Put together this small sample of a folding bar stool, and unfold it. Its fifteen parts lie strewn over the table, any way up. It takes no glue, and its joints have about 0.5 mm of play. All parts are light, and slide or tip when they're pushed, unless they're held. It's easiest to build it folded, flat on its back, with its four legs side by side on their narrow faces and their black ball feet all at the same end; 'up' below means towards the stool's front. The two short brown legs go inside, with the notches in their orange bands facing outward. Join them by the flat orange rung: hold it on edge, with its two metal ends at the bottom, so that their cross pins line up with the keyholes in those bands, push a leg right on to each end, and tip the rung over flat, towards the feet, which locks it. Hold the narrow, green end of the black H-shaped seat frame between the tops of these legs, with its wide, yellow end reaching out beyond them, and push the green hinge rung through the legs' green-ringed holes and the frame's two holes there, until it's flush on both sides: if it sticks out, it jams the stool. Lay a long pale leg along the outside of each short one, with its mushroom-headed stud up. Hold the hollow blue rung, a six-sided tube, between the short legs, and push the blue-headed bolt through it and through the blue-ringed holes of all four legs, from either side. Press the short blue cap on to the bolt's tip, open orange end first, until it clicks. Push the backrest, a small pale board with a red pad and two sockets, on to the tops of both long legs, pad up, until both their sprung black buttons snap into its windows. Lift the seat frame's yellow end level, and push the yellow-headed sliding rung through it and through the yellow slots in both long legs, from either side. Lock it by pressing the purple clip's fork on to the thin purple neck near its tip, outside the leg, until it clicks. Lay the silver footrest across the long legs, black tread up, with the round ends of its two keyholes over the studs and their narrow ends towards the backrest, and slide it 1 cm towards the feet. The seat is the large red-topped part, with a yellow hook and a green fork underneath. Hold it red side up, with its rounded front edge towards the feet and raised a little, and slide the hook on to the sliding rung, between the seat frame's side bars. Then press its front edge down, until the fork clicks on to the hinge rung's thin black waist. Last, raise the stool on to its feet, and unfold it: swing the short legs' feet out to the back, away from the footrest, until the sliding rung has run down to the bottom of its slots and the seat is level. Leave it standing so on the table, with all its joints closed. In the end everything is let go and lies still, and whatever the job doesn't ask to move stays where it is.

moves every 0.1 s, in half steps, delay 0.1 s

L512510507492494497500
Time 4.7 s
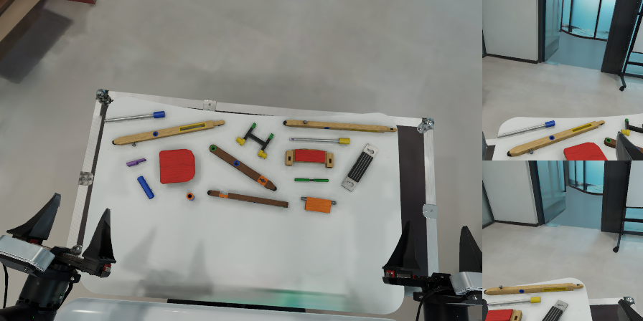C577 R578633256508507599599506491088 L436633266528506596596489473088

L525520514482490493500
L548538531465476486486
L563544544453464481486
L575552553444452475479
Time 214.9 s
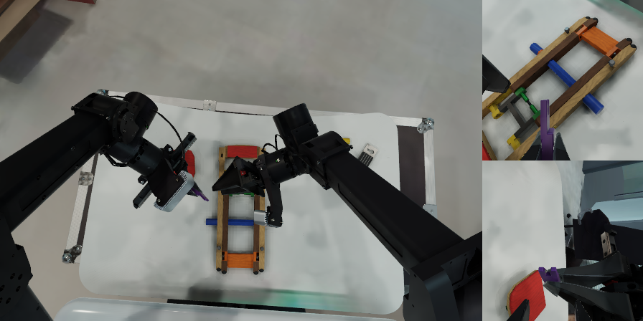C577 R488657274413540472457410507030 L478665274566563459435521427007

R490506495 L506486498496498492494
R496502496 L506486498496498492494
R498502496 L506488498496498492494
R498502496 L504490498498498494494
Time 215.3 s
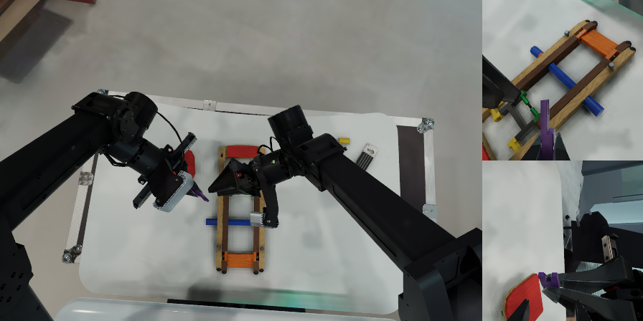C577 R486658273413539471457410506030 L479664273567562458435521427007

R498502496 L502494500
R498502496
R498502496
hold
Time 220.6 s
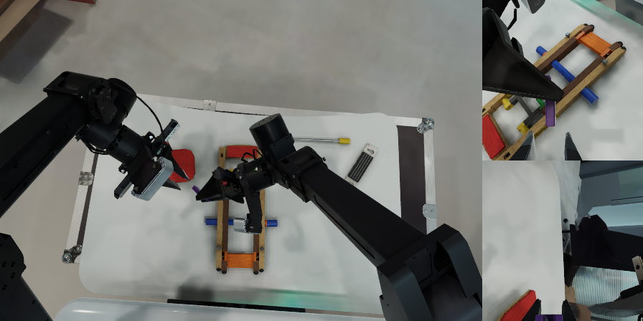C577 R479662270412538470459409507014 L472657277568560458436521427020

R518482495559510506490 L508492498461468518500
R526476498585516511490 L510486495443454526500
R530470502601518514490 L514480493432444530500
R531466508609520515490 L516480493426440533500
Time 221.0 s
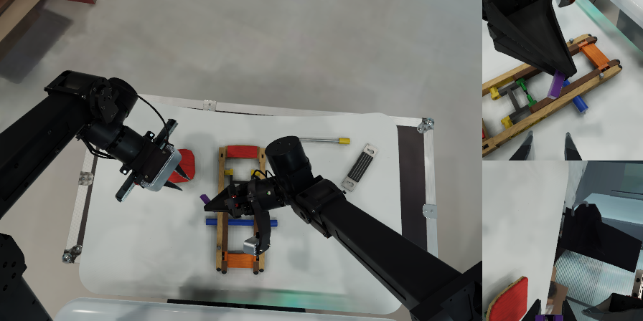C577 R484660265410541487462410478014 L473656276568559457450495414020

R533462508611522517490 L518478493422440535500
R532458506613522517490 L518476495422440535500
R532454506609522517490 L516478495420440535505
R532450506607522517490 L516480495420440537505
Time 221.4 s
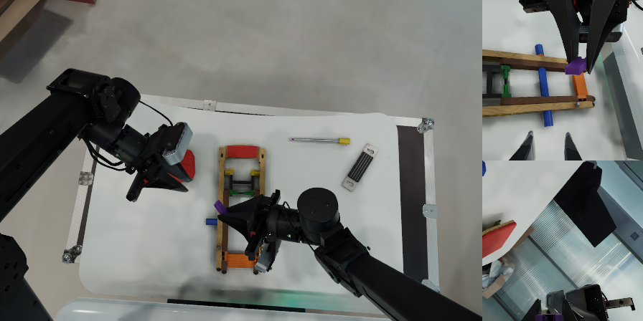C577 R491656262407530520465436431014 L475653275570556455488447416021

R527456508585518513490 L516480495420442537500
R521462511563514510490 L518480495420442537500
R511472511537510508490 L516478495420444537500
R507484512518508505490 L516478495418444537500
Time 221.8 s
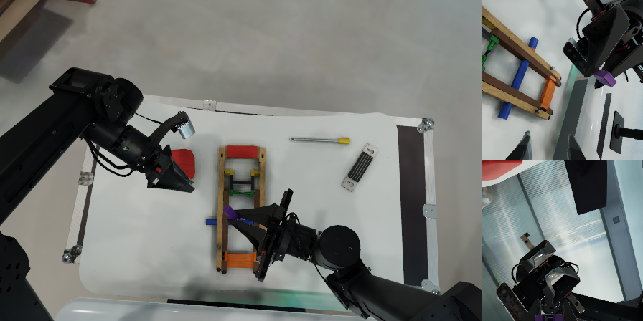C577 R494651261407511535463469412014 L477650274572552454530417453024

R505490512508508502490 L516476495418446537500
R505494512504508502490 L516478495418446537500
R505494512504506502490 L516478495418448537505
R503494510504506502490 L516478495418450539505
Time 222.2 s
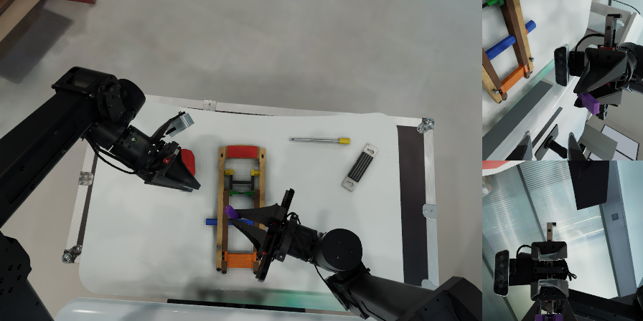C577 R495650261407509536463473411014 L479647273574548454558419509025

R502496508 L516476493416450539500
R502496506 L516476495416450539500
L516476495416452539500
L514476493414454539500
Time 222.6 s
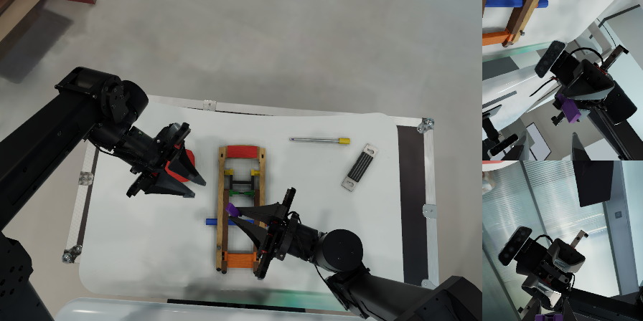C577 R495649262408508538461474412014 L482644272576544453565453560029

L516476493416454539500
L518478493416456539500
L527486488432464532500
L535496482445472525500
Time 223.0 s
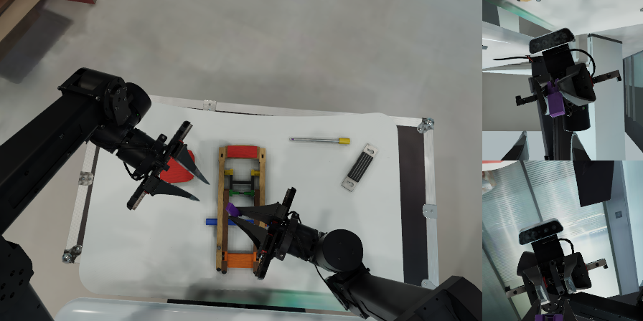C577 R495649263408508538461474412014 L484642271578540452551505586029

L535500484469482514500
L531502488484488505500
L518500497494494500500
L510496501
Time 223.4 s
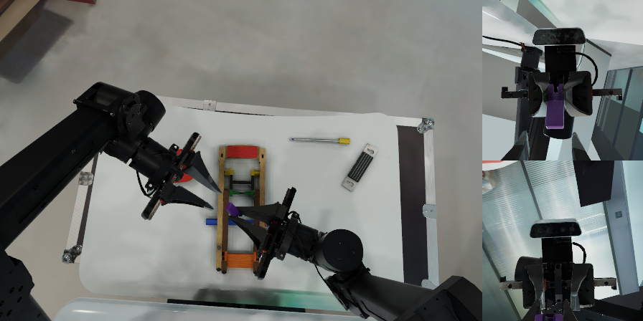C577 R495649263408508539461474412014 L489643267578539451541526587029

L504494502
L504494502
L504494502
L504494502
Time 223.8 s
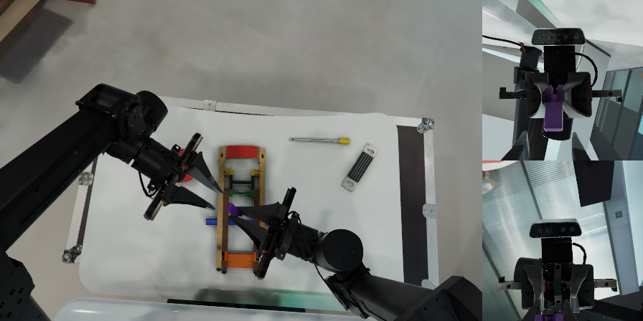C577 R495649263408508539461474412014 L490643267578539452541526587029

L502494502
L502496502
hold
hold
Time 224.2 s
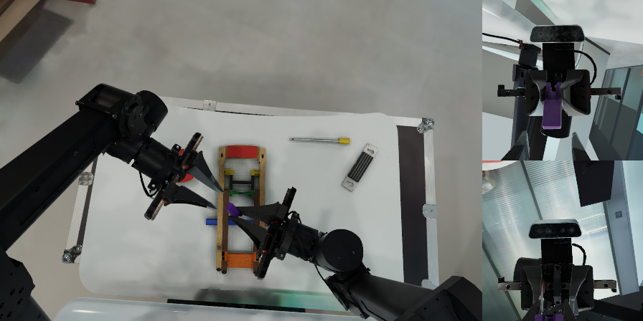C577 R495649263408508539461474412014 L490643268579538452540527588029

L506500496
L512504493
L517508489
L519510489
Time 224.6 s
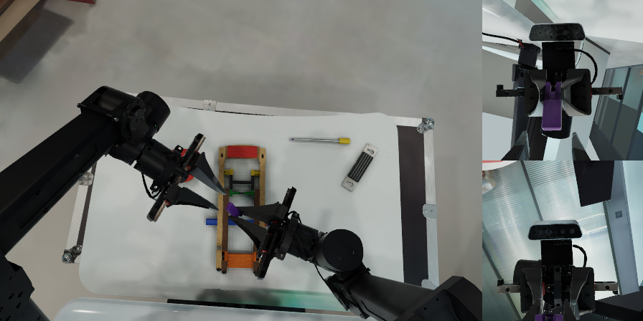C577 R495649263408508539461474412014 L492643267579538452541526588029

L517508491
L514508493
L510508495
L512506495
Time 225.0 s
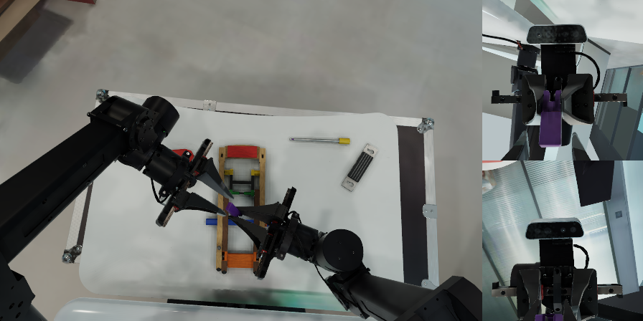C577 R495649263408508539461474412014 L495644265579538452541526588029

L512506493
L510506493
L506504498
hold
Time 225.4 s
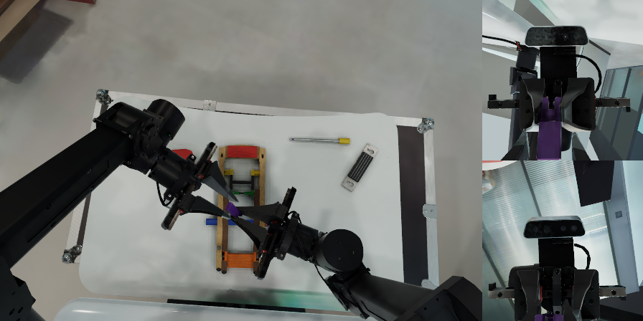C577 R495649263408508539461474412014 L497645264579539452541526588029

hold
hold
L500500500500498500472
L500500500500498500472
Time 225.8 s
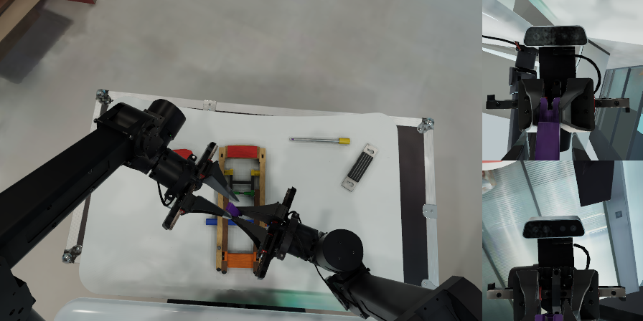C577 R495649263408508539461474412014 L497645264579539452540526588022

L500500500500500500484
L500500500500500500487
L500500500500500500487
L500502500500500500487
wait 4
R500502500500500500514
R500502500500500500514
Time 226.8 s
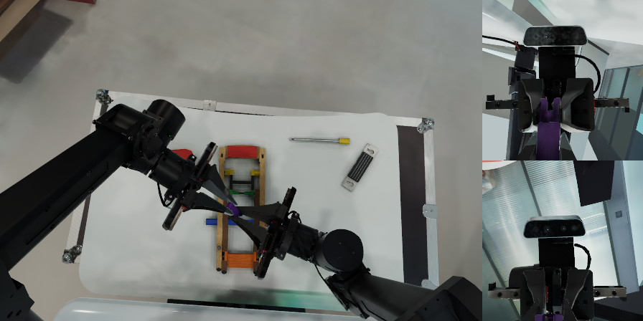C577 R495649263408508539461474412015 L497645264579539453540526588014

R508500496500500500512
R518500493
R525498488
R525494486
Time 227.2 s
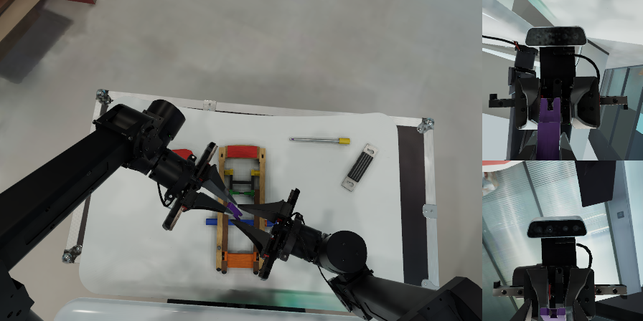C577 R497650262409508539460473412027 L497645264579539453540526588014

R521494487
R517496489
R513496489
R507498492
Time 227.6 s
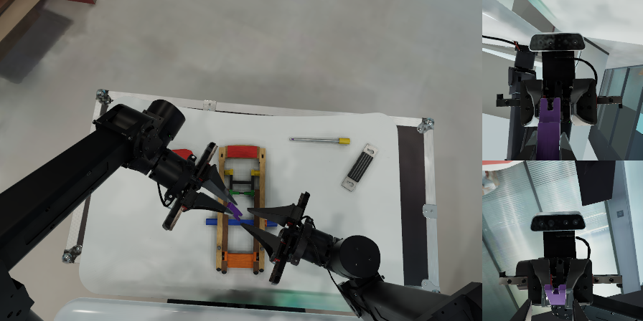C577 R502649260409508540460473412027 L497645264579539453540526588014

R508496494
R512498493
R513498491
R507498492
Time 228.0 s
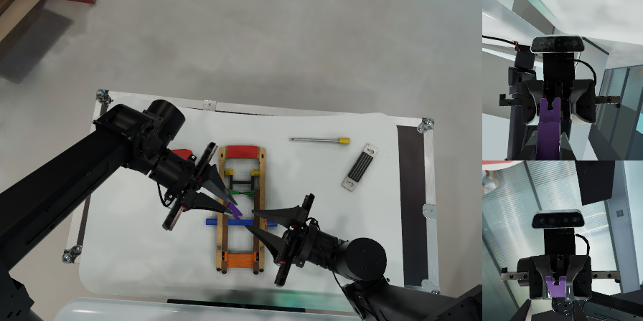C577 R504649260408508540460473412027 L497645264579539453540526588014

R504496494
R500498496
hold
hold
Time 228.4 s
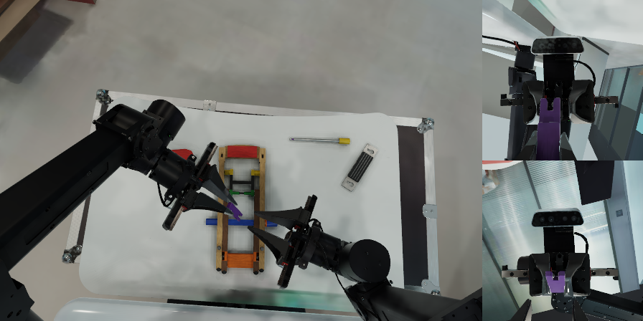C577 R504648259408508539460474412027 L497645264579539453540526588014

hold
L484508497497496512490
L470518494494494524490
L437536488489486555490
L413550481485482577490
L394562478482476595490
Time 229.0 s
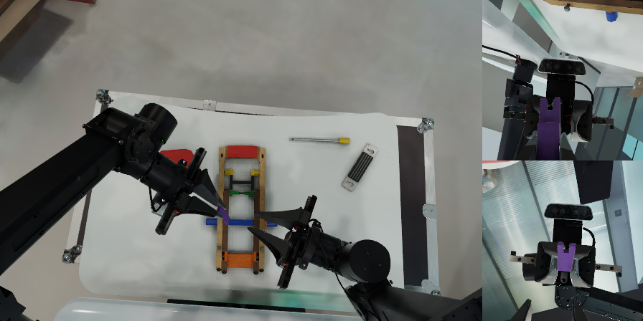C577 R504648259408507539461474412027 L490650262573551454529537588014

L386568475480474601490
L380566473478474606490
L378564473478474606490
L376564472478474606490
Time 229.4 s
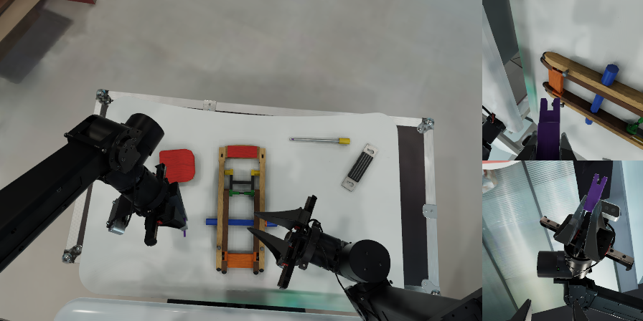C577 R504648259408508539461474412027 L471661257539580454489554583014

L374564470478474606490
L374560470481474607490
L374556472481476607490
L376552472480476605490
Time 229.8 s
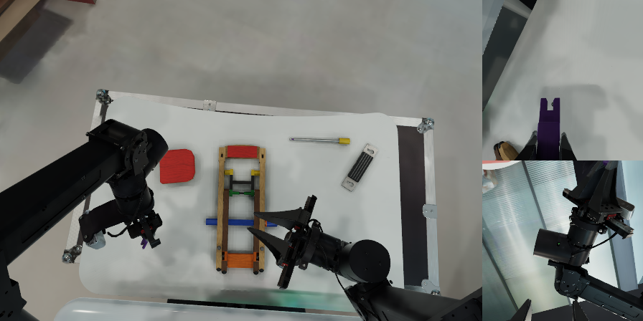C577 R504648259408508539461474412027 L450673252493583444445543571014

L376548474482478605490
L394536478485482589490
L413526483488486573490
L445516491495492544490
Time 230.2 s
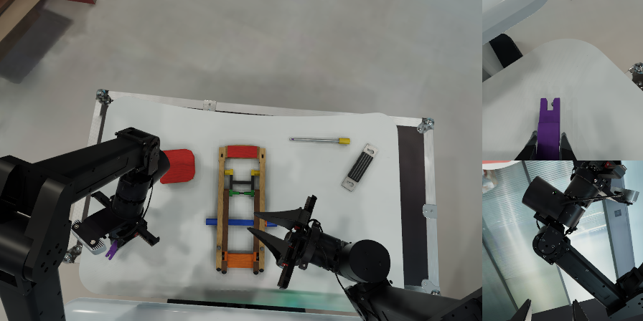C577 R504648259408508539461474412027 L431684247460561432419511558014

L468512496496500526490
L484516501499504512490
L488522501498504508490
L490520501498504506490
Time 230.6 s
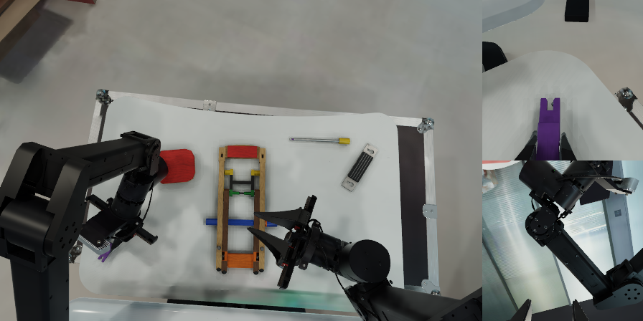C577 R504648259408508539461474412027 L427688246455554429416501555014

L490514501498504504490
L490508503500504504490
L490500503
L490498503498504504490
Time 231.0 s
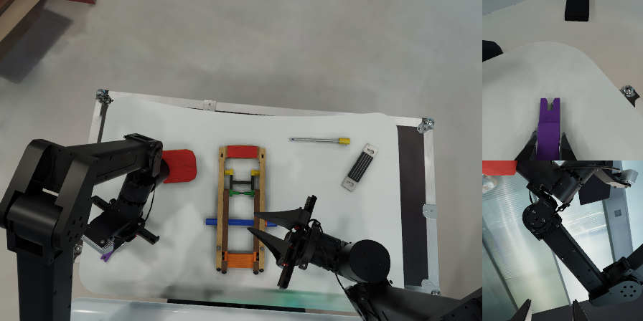C577 R504648259408508539461474412027 L427691246454554429416501555014

L490498503498504504490
L490496501500504504490
L490496501500506504490
L492498500
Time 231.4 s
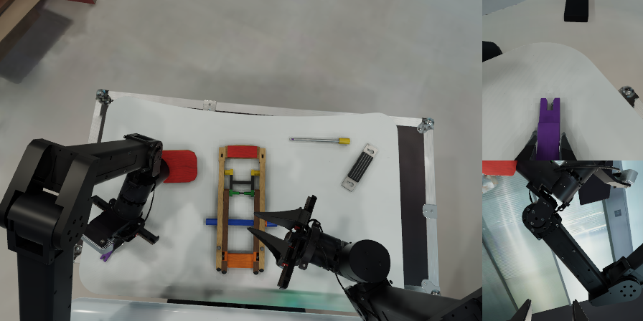C577 R504648259408508539461474412027 L426691246454553429417501555014

L496498502
hold
hold
hold
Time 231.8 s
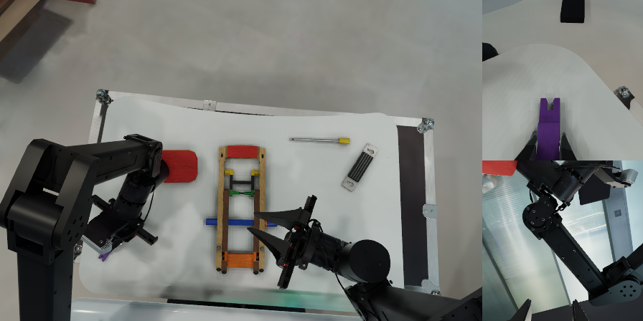C577 R504648259408508539461474412027 L425691246452553430418500557014

R511504509488504501500 L500498500498500500514
R521510517476508503500 L498498500500500500512
R544524535448516509500 L498486498498500500510
R559534550427524515500 L498476496
R570542560409528518500 L496456496
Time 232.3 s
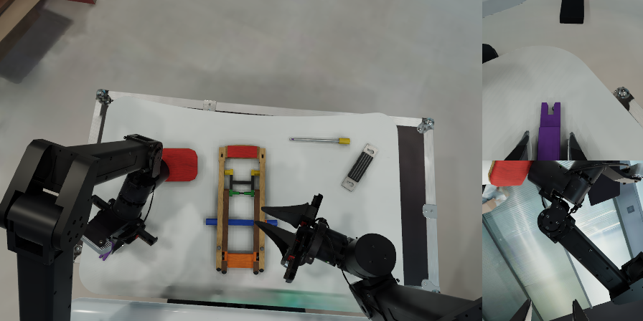C577 R509651263411512543456457421027 L425690246452553430418500557025

R574546560401530518500 L494442492
R576550557399530518500 L496446492
R578554555397532520500 L496458494
R575554551395532521500 L498478496
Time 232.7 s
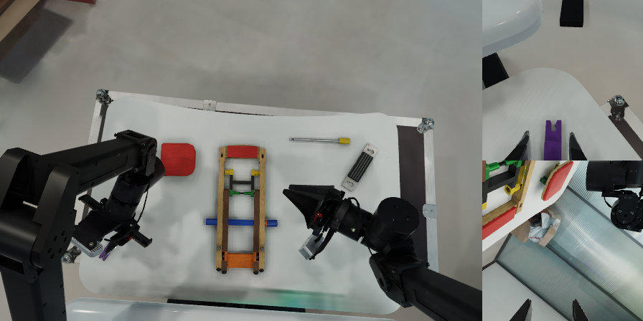C577 R524658276418530549451419467027 L425681245452553430418500557025

R575554549395532521500 L498490498
R575556545393530523500
R575556541393530523500
R575552539395532523500
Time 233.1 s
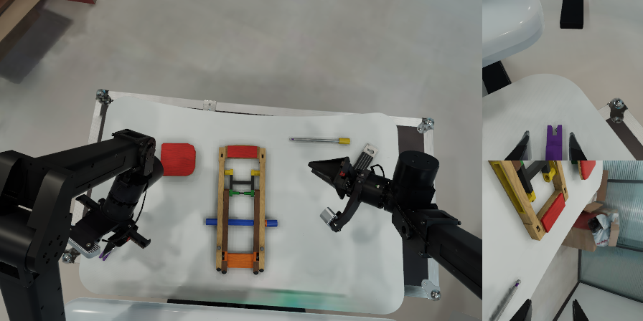C577 R538667289423548542461413529027 L425680245452553430418500557025

R572548538395532523500
R570544536395532523500
R570542534393534525500
R566538528397534524500
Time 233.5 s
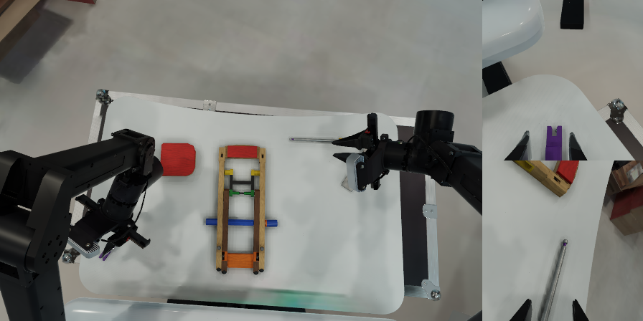C577 R553676301424560525481443580027 L424679245452552430418500557025

R562532526401532524500
R543518515423524519500
R526508500441518516500
R509496491465510510500
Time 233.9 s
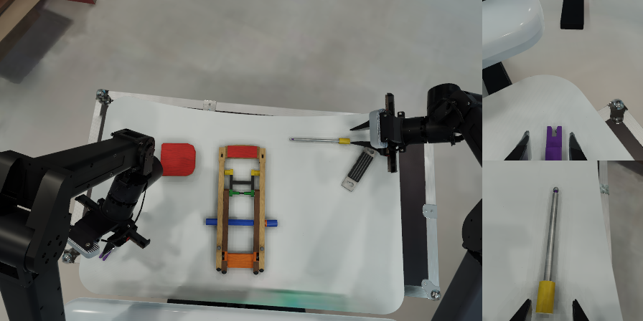C577 R565683309421561509501488599027 L424679245452552430418500557025

R499492490480504507500
R495490490490502505500
R496490492494502504500
R496492492494502504500
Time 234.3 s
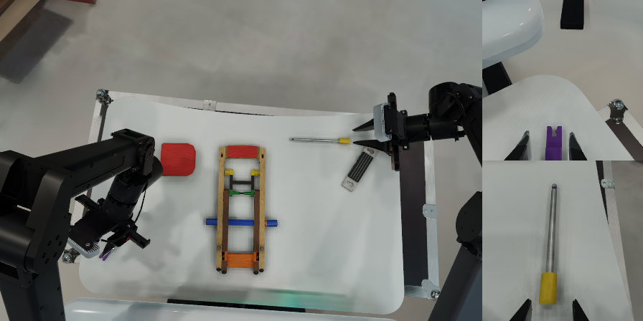C577 R566684308420560505504497600027 L424679245452552430418500557025

R498490494494502504500
R498490496
R498492498
R500496500
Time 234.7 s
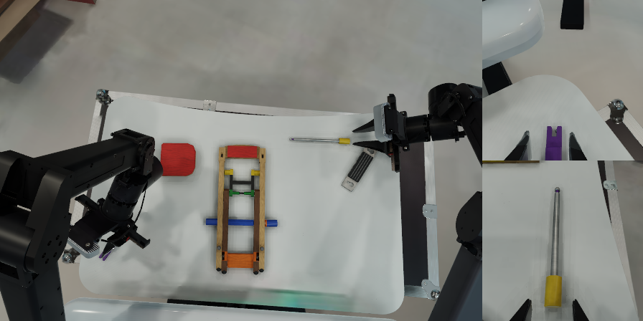C577 R566683308419559504504499600027 L424679245452552430418500557025

hold
hold
hold
hold
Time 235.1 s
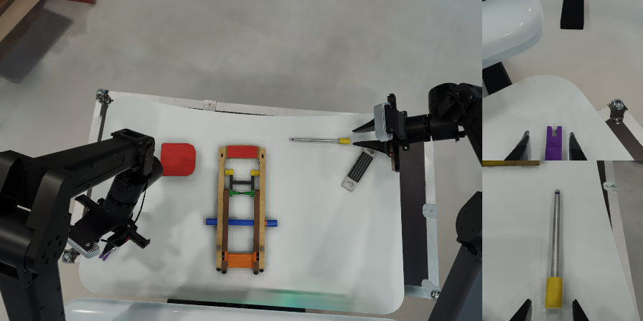C577 R566683308419558504505500600027 L424679245452552430418500557025

R494506500
R490514501
R486522501
R484522501
R486522501
R488520501
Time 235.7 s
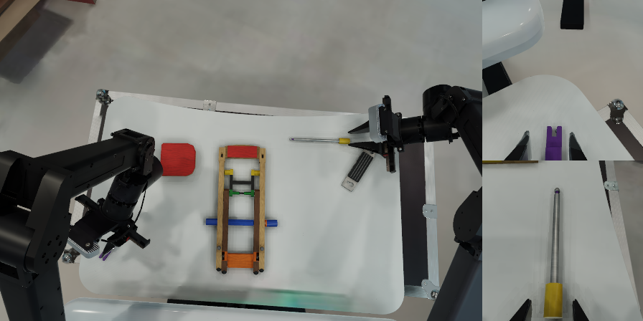C577 R563685308419558504505500600027 L424679245452552430418500557025

R490518501
R490518501
R490518501
R490518501
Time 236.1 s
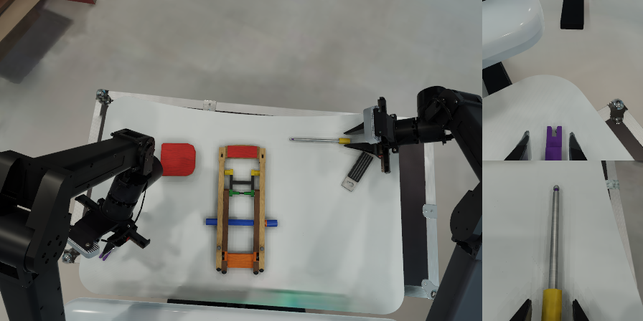C577 R562688308419558504505500600027 L424679245452552430418500557025

R494512500
R496506500
R498504500
R498504500
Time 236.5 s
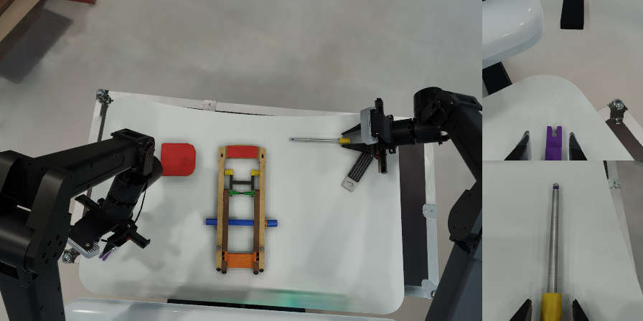C577 R561689308419558504505500600027 L424679245452552430418500557025

R498506500
R498506500
R498504500
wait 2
R500502500500500500473
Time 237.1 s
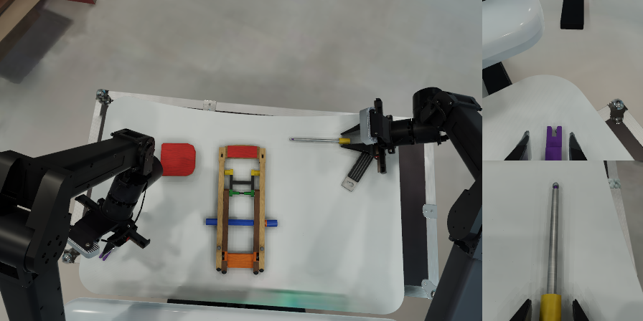C577 R561689308419558504505500600027 L424679245452552430418500557025

R500500500500500500473
R500500500500500500485
R502500500500500500487
R500500500500500500487
